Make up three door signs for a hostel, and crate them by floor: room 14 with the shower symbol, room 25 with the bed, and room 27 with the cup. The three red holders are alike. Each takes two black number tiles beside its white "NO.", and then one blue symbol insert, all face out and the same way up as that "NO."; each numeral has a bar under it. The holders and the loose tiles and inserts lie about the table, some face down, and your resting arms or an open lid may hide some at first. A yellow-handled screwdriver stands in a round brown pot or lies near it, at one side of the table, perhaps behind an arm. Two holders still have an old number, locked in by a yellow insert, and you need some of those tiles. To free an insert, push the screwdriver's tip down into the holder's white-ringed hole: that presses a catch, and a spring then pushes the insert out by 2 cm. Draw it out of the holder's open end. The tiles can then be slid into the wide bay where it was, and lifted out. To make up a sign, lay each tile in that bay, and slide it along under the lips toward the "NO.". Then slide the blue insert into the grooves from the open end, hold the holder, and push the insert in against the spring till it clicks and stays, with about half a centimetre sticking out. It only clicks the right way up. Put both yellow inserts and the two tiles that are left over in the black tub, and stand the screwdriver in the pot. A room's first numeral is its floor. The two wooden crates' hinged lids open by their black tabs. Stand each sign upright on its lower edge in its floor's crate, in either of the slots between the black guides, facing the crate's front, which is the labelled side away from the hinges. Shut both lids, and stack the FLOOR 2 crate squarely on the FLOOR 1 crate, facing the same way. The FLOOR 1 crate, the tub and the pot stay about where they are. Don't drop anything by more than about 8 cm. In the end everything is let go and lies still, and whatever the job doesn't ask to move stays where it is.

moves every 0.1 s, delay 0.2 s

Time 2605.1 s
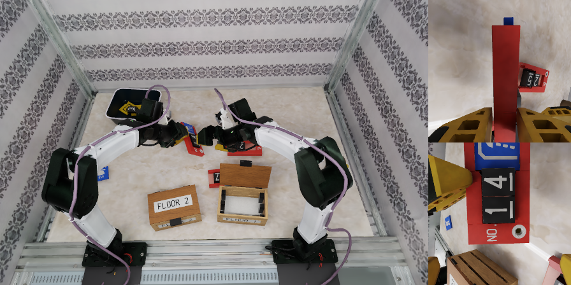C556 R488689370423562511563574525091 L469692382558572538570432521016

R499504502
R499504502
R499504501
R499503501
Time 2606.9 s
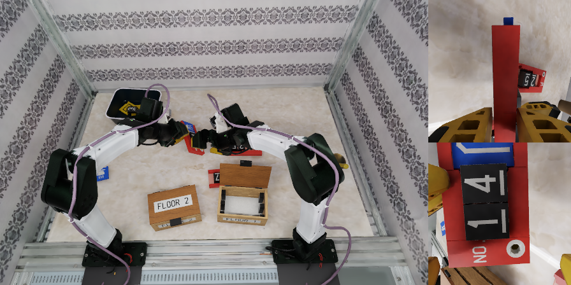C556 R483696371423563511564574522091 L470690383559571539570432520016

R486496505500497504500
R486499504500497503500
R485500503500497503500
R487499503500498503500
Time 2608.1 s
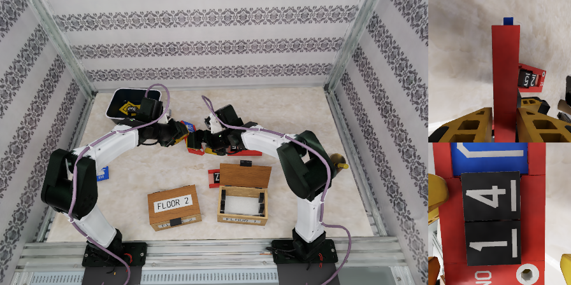C556 R478697372422561510562575524091 L470690383559571539570431520016

hold
hold
hold
hold
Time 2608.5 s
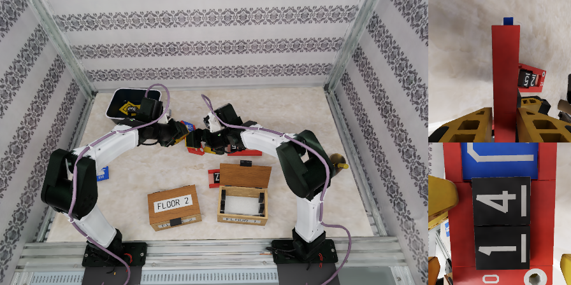C556 R477696372421560509560576524091 L470690383559571539570431520016

hold
R501501501500500499469
R501501501500500499469
R501501501500500499483
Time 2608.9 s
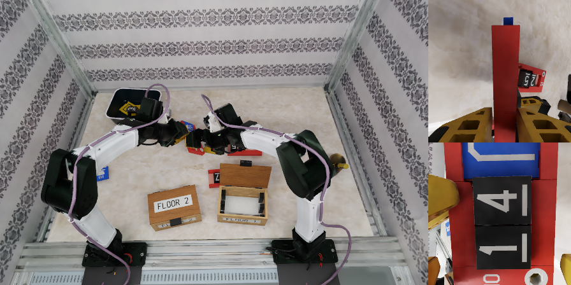C556 R477696372421560509560576524076 L470690383559571539570431520016

R500499500500500500490
R500499500500500500490
R500499500500500500490
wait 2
L500501500500500500522
L500501500500500500522
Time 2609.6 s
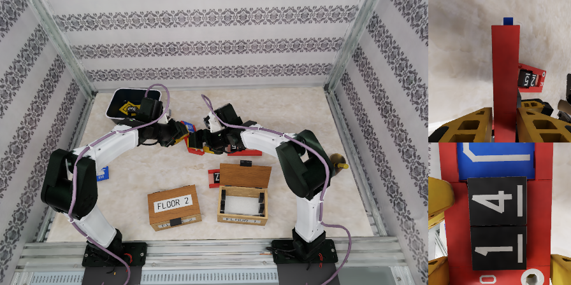C556 R477696372421561509561576524070 L470690383558571539570432520016

L499501500500500500515
R500497500 L498502500
R499496501 L498503500
R499496501 L498503499
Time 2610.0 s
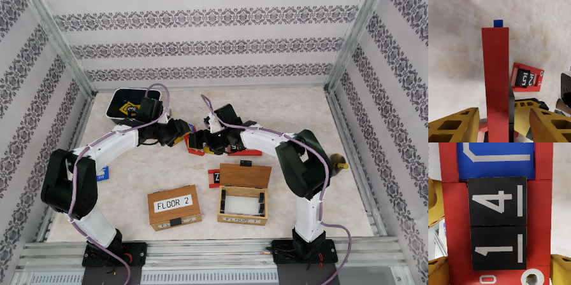C556 R478697372422561508561575523070 L470690383560570539569431519036

R499496501 L491500493497500502500
R500497500 L484497486495500503500
R505495500 L476487481495500503500
R509494500 L472481479495500503500
R512492499 L471481481495500503500
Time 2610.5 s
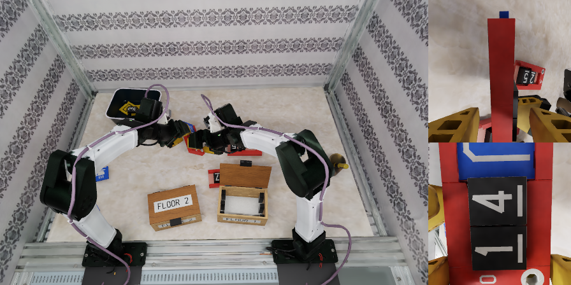C556 R478697372421561509561575523070 L469689381559571538570431520036

R510492498 L479490485495501503500
R506491498 L485491493497500503508
R502491496502498501490 L489488500499500503508
R499490496503498501490 L489483505501499503500
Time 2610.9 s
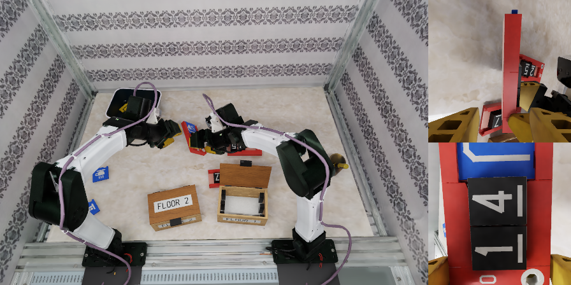C556 R479697373422562509562575521070 L462684376558573536570433524040

R499490496503498501490 L490480508503499502500
R498491497503498501490 L493486507502499502500
R497492498503498501490 L496494505
R496494498503498501490 L499497505
